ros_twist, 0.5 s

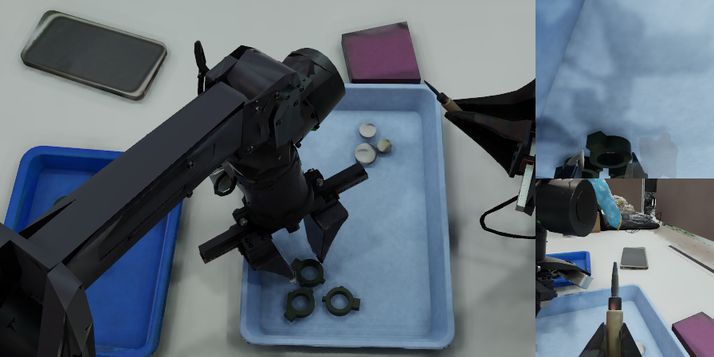R 461 -175 122, 32 95 -1, 95 -32 -3, 10. L 354 -28 26, -26 -20 -94, 48 -88 6, 34. Camera 12 -18 860, 46 3 -89, 0 -100 -3

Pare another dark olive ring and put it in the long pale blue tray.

right_twist: {linear: {x: 0.000, y: 0.000, z: 0.000}, angular: {x: 0.00, y: 0.00, z: 0.00}}
right_gripper: {position: 0.000}
left_twist: {linear: {x: 0.032, y: 0.107, z: 0.066}, angular: {x: -0.14, y: -0.17, z: -0.46}}
left_gripper: {position: 0.033}
